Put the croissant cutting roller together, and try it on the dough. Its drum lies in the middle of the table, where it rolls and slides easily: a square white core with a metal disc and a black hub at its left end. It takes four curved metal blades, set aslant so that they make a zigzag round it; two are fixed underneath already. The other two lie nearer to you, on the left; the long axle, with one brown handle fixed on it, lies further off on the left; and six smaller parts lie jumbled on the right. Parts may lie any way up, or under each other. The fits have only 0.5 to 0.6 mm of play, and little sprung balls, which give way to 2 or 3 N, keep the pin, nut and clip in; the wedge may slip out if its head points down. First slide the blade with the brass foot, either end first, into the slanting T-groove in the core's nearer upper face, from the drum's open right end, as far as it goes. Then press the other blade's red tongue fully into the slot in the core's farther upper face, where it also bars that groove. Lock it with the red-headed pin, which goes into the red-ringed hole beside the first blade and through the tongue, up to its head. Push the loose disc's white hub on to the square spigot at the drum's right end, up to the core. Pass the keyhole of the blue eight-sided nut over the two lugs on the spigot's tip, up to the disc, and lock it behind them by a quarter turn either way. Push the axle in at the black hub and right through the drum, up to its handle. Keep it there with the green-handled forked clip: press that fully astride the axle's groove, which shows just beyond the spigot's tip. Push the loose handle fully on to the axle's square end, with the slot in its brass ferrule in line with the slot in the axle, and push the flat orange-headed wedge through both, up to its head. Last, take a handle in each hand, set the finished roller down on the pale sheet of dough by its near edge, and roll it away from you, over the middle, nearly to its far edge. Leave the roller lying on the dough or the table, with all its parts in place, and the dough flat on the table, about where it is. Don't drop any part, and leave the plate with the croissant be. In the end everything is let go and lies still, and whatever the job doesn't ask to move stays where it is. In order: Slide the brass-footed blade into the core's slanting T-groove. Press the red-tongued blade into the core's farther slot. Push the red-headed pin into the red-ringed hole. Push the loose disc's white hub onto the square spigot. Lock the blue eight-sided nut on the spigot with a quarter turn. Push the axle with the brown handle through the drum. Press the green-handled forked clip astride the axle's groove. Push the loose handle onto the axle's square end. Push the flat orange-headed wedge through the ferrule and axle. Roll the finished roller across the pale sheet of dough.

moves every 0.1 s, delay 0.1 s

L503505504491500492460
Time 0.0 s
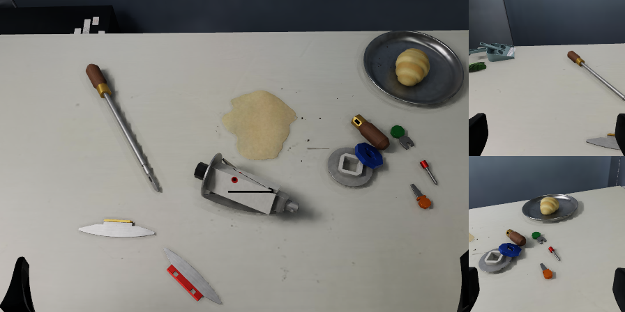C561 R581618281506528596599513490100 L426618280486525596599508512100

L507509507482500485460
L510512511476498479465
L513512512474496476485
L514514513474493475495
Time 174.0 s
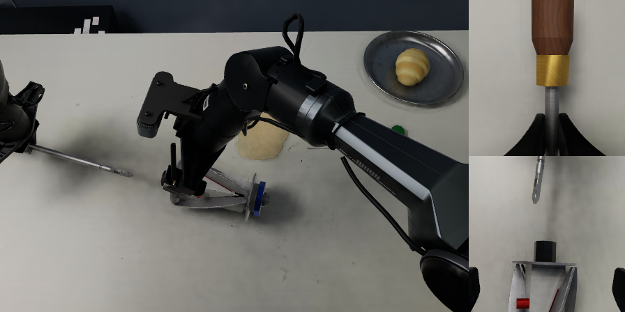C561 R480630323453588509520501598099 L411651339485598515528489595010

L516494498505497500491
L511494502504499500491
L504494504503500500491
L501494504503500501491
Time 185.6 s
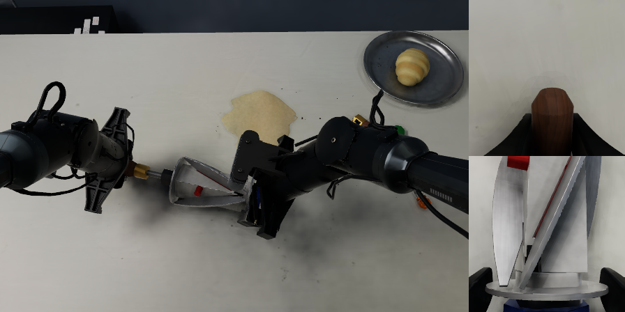C561 R507652316452587511523501597079 L455654331505594532523467592028

L521502493
L519502494
L514502495
L509502496
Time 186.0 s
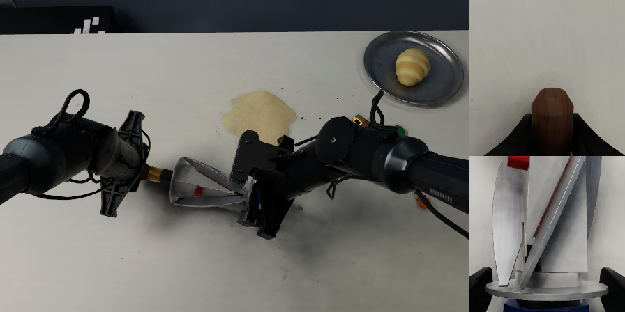C561 R507652316452587511523501597079 L461654330505594533523467591028

L506502497
L506502497
L506503497
L506502497
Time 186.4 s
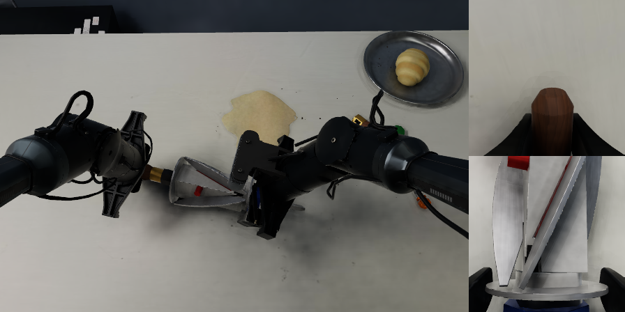C561 R507652316452587511523501597079 L461654330505594533523467591028

L505502497
L505502498
L505502498
L504502498
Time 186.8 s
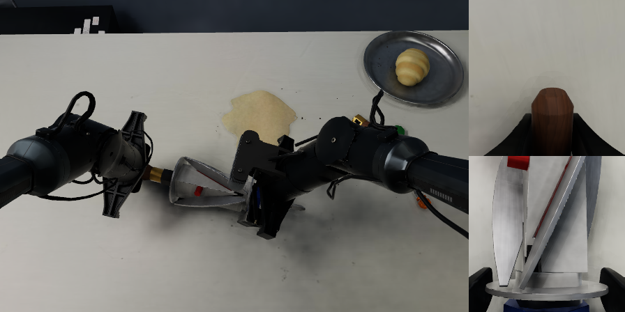C561 R507652316452587511523501597079 L461654330505594533523467591028

L504502498
L504502498
L504502499
L504502499
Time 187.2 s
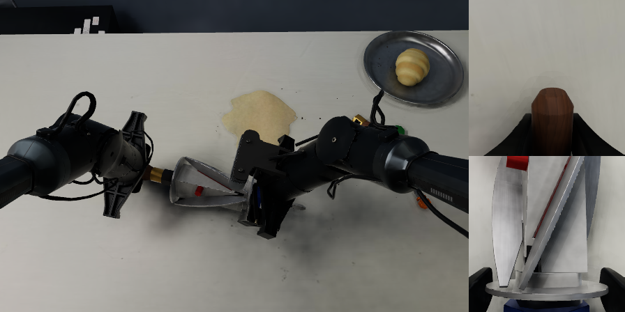C561 R507652316452587511524501597079 L461654330505594533523467592028

L503501499
L503501499
L503501499
L503501499
L503501499
L503501499
L503501499
L503501499
L501501499
L500501500
L500501500
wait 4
R500500500500500500523
R500500500500499500523
R500500500500500500518
L496501500
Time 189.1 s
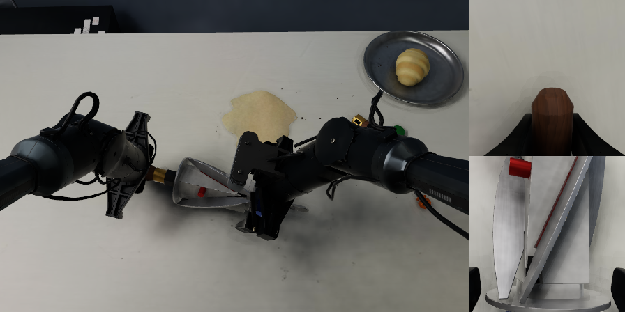C561 R506652315452587511522501597098 L463654329505594533524467591028

L494501500
L494501501
L494501501
R511481498 L494501500
R523461496 L494501500
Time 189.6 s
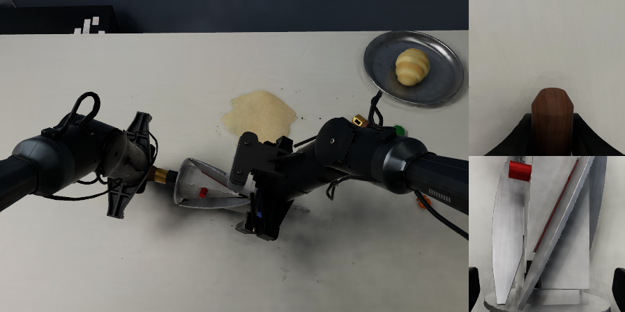C561 R506652316452587511523501597099 L463654329506594533524467591028

R540460504498506498500 L496501500
R551470510495510496500 L496501500
R558489520493516494500 L497501500
R559497527493519494500 L497501500
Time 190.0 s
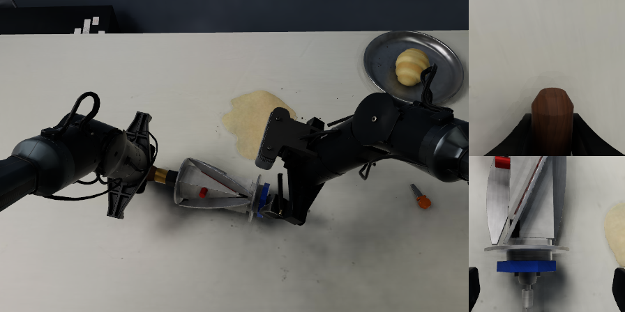C561 R518642319454588512530502595099 L463654329506594532524467591028

R559501531494520494460 L497501500
R559504532494520494460 L497501500
R559507531494520493460 L497501499
R559508531494520493475 L498501499
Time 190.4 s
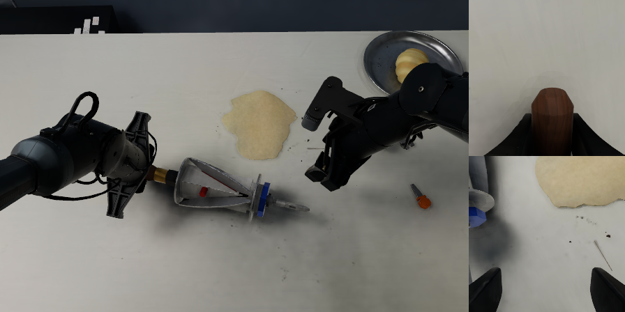C561 R537642330463591517552505585059 L463654330506594533523467591028

R560508531495520493488
R561508531495520493500
R560507531495520493500
R560507530496520493500
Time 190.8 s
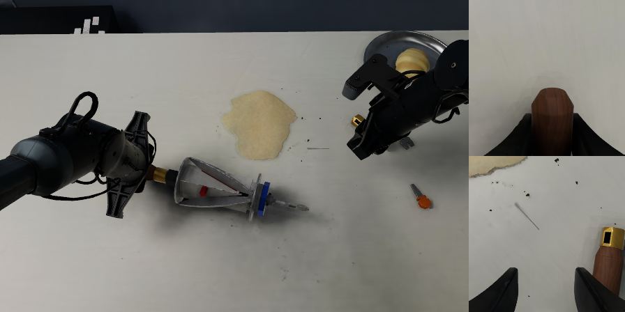C561 R556644341474595520570504571041 L462654330506594533523467591028

R560507530497519493500
R561507530498519493500
R541505519498513495500
R522503508498507497500
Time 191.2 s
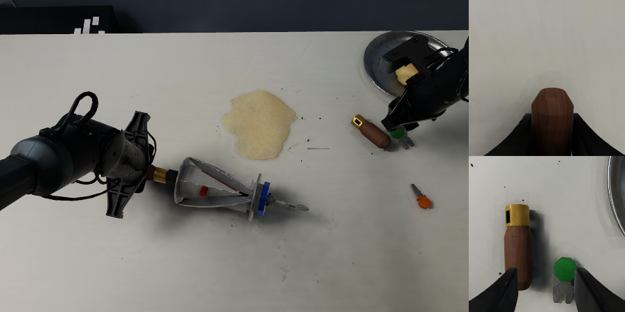C561 R574646352485596522584500554041 L462654330506594533523467591028

R507501500
R502500499
hold
hold
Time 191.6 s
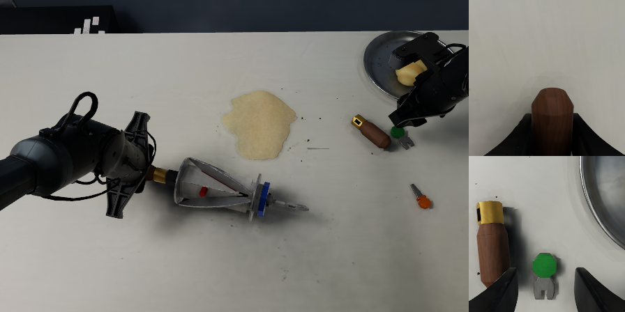C561 R577647354487597522586500551041 L462654330506594533523467591028

hold
hold
hold
hold
